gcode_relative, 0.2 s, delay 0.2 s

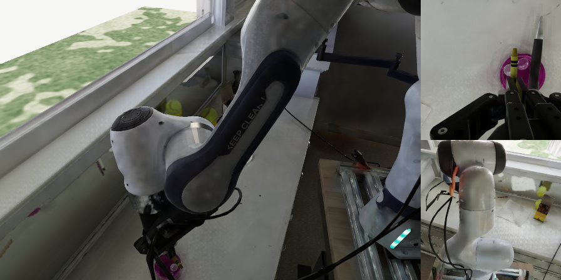R 529 207 61, -10 7 -99, 59 81 0, 6. Camera 378 511 645, 15 -77 -63, -98 -19 0

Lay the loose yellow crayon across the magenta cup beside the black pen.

G91 G1 X0.0 Y-0.2 Z-2.2 A0.0 B0.0 C0.1 S0.0
